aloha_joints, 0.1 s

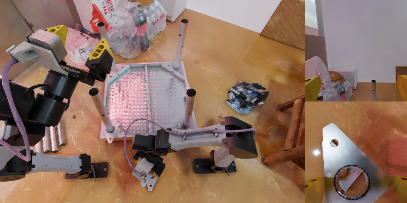R joints 82 92 60 -42 -20 -61, -8 24 93, -31 30 -90, 58 81 7, 82. L joints -77 61 99 -6 -47 27, 162 140 659, 84 -40 36, -41 -91 -4, 94. Camera -145 4 900, 51 -2 -86, -4 -100 0
[-1.350, 1.060, 1.730, -0.109, -0.828, 0.479, 0.99, 1.424, 1.611, 1.045, -0.735, -0.355, -1.061, 0.87]

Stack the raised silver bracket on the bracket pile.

[-1.350, 1.060, 1.730, -0.109, -0.828, 0.479, 1.00, 1.438, 1.644, 0.988, -0.735, -0.349, -1.107, 0.43]
